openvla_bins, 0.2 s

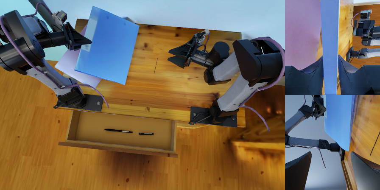R 129 -178 725, -89 -41 18, 9 23 97, 70. L -248 -241 748, 86 -30 41, 38 -16 -91, 22. Camera 768, 0 -26 -97

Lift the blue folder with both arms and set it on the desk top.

128 128 127 129 127 128 207 145 129 127 128 131 129 0
